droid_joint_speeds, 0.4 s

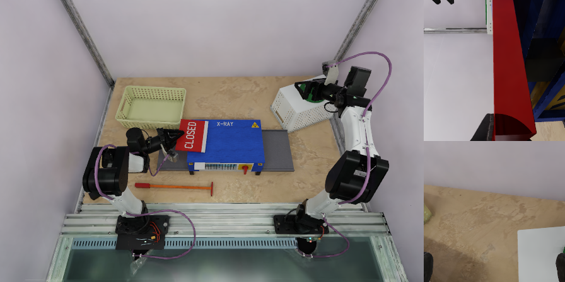R joints -18 92 82 -23 -45 -7, 459 -323 292, 78 50 -39, 41 -87 -28, 88. L joints 1 95 24 64 64 96, 328 160 144, 45 -89 -6, -4 5 -100, 5. Camera -166 25 949, 50 1 -87, 0 -100 -1

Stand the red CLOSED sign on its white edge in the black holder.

[0.00, 0.00, 0.00, 0.00, 0.00, 0.00, 0.00, 0.13, -0.80, 0.26, -1.55, -0.17, 0.24, 1.00]
